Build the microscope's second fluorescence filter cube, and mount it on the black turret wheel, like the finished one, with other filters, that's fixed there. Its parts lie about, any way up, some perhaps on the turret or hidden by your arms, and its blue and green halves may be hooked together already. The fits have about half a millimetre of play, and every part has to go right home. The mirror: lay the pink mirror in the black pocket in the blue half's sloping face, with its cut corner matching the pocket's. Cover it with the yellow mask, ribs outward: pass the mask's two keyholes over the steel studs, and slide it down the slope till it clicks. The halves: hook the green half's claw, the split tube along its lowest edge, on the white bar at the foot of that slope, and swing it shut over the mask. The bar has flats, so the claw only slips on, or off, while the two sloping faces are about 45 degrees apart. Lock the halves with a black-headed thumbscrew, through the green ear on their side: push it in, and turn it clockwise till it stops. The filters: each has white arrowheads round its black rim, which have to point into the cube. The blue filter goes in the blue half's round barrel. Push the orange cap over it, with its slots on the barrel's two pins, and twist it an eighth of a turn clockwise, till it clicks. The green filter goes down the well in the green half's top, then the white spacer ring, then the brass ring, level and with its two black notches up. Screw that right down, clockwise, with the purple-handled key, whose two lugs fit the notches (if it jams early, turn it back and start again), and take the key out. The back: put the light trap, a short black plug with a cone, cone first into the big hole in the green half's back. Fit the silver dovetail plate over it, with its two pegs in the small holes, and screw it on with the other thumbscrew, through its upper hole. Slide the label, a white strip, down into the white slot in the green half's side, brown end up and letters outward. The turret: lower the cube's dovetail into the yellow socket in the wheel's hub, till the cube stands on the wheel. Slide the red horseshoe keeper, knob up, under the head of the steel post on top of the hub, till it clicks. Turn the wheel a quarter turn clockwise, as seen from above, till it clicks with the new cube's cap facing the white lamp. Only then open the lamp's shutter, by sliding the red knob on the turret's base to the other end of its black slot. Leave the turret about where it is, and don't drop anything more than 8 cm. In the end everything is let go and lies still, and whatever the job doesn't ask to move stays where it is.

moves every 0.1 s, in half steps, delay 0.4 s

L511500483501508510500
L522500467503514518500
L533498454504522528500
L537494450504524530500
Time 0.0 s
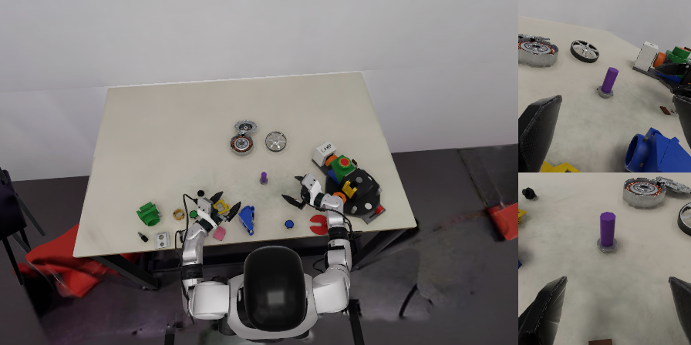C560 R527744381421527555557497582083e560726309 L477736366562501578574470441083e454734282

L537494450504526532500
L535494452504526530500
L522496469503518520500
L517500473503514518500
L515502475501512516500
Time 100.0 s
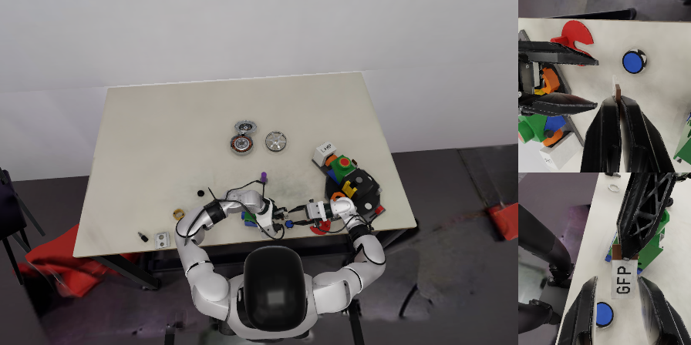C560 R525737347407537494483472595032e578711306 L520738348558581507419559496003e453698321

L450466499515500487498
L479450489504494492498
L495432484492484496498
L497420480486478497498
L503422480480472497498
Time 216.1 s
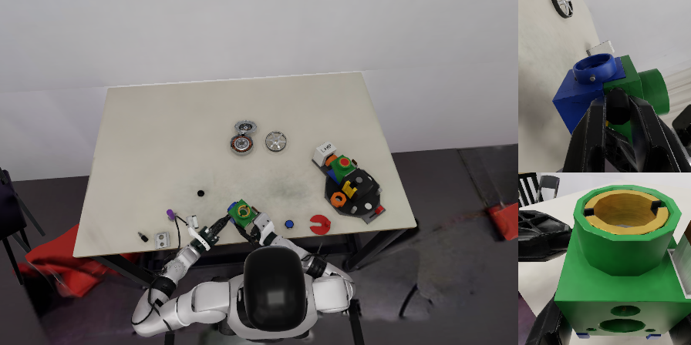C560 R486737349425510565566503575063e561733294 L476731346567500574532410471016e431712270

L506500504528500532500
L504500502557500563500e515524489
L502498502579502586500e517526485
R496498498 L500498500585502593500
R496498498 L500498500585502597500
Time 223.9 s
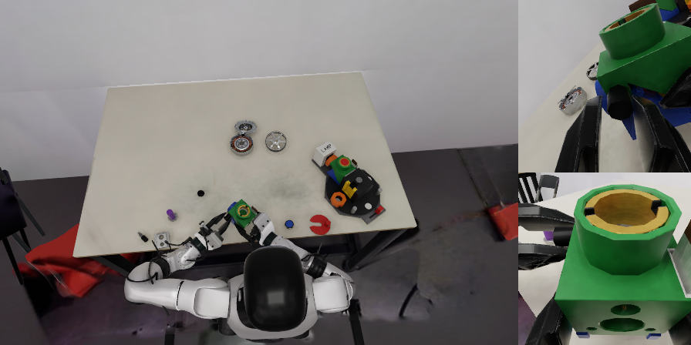C560 R486737349425510566566502575063e561733294 L476731347567503574558560445020e427699287

L502500500500500500506
L504500502
L502500502526500529500
L502500502553500559500
L502500500572502582500
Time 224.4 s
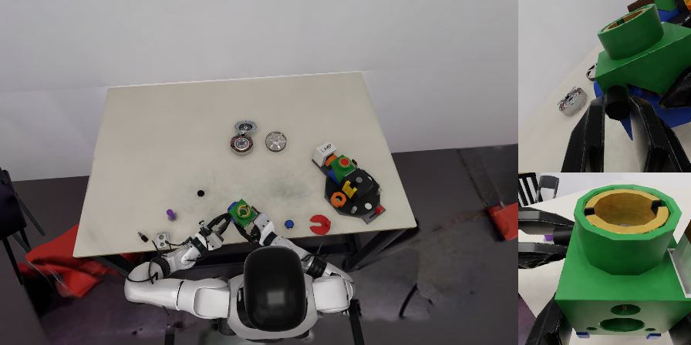C560 R486737349425510566566502575063e561733294 L476731347568503574558561445017e427699287

L502500500577502586500
L502500498577504588500
L502500498577504588500
L502498498577502588500
L502498498579502586500
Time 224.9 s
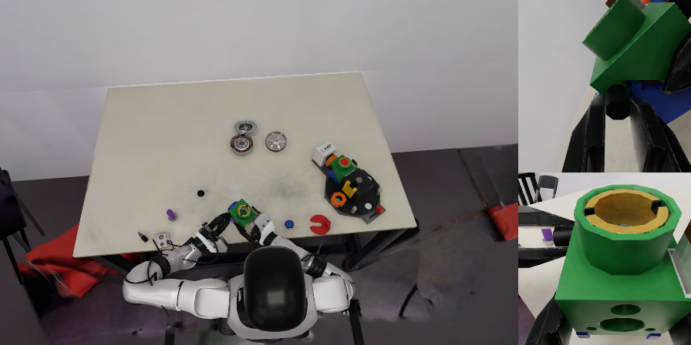C560 R486737349425510566566502575063e561733294 L477731347566503575527592472017e427697286

L502498498577502588500
L502500498577502588500
L500500498577502588500
L500502498577502586500
L498504498551502559500
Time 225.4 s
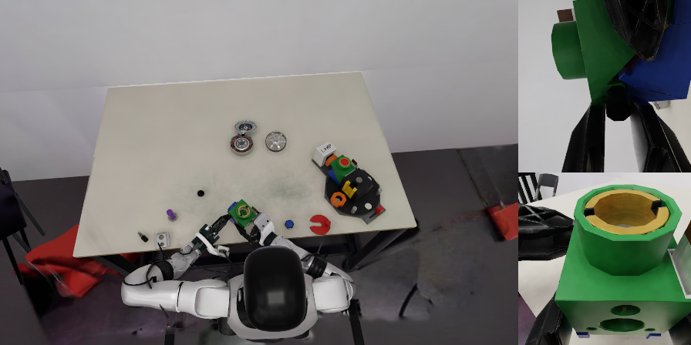C560 R486738349425510566566502575063e561733294 L477731347565503575470593522017e427697285

L498504498524500529500
L498506498503500510500
L498506498
L498508498
L498506498
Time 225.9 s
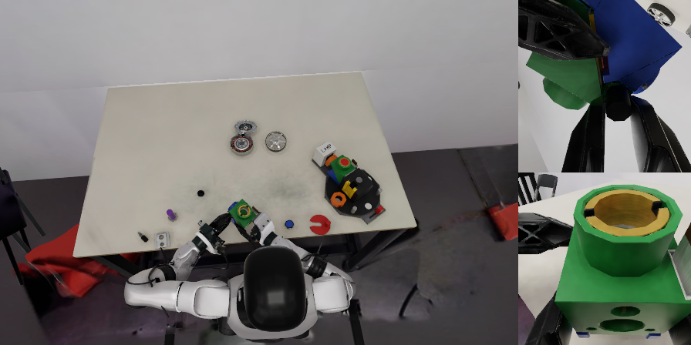C560 R486738349426510566567503575063e561733294 L477731347565501576431542559017e427700285

L498508498
L498506500
L498506500
L498506500
L498504500
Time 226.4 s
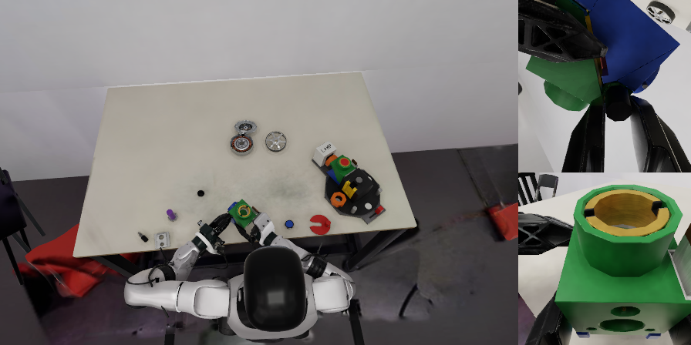C560 R486738349425510566566503575063e561733294 L477731347565502576430541559017e427700285

L498504500
hold
L498502500500500500514
L500502498500500500513
L500498500502500498508
R502504502 L504492500
R502506502 L502492500
R502506502 L504494500
R502506502 L504494500
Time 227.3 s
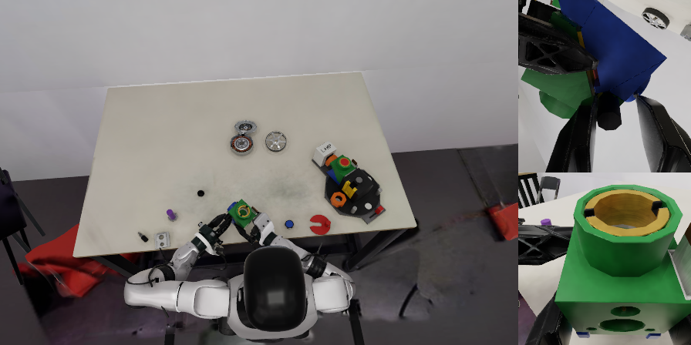C560 R486737349425509565566503575063e561733294 L477733347565505576429541558029e427700285

R502506502 L502496500
R502506500 L502496500
R502506500 L502496500
R502506500
R502506500
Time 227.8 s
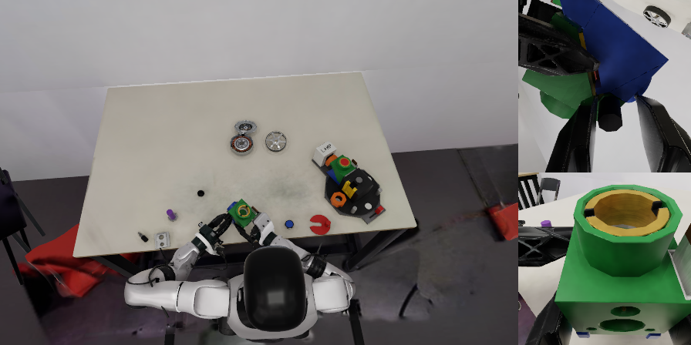C560 R486737349425509566566503575063e560733294 L477732347565503576430541558029e427701285

R502506500
R500504500
hold
hold
hold
hold
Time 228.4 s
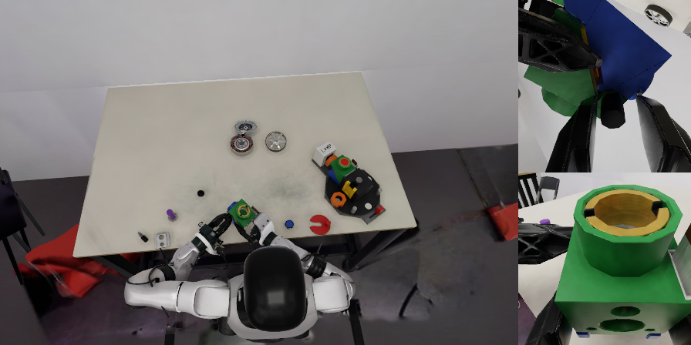C560 R486737349425509566566503575063e561733294 L477732347565503576430541559029e427701285

hold
L492500494
L485500485
L477500477
R502498502 L471502472
L468498470493494490500
L465494472487490479500
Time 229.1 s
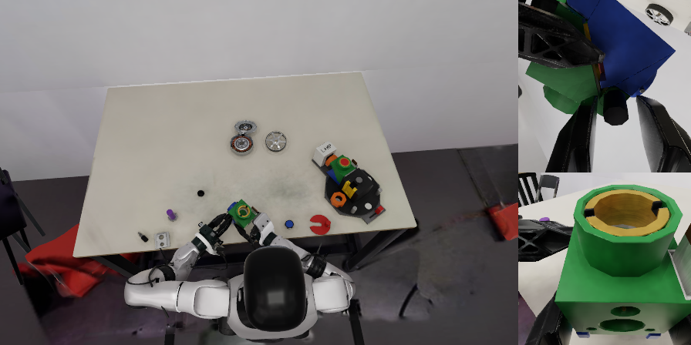C560 R486737349425510565566503575063e561733294 L477732346566502576430541559029e427700285

R511484515494512500490 L471492484484488467540
R520470529490524497490 L476494495484486463540
R526446535484530499490 L484498505482488463536
R526432533484528499490 L488502507484488465517
R523442525486522499490 L492504508486492471506
